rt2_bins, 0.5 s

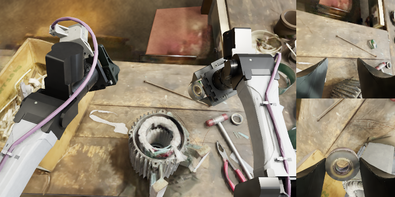R 408 -161 222, 40 11 -91, -78 -49 -40, 55. L 408 104 301, 87 -22 -44, -2 -91 42, 49. Camera 30 -11 839, 48 0 -88, 4 -100 2

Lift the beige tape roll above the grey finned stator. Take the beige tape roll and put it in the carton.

0 138 167 145 145 122 132 213 126 101 133 109 118 123 110
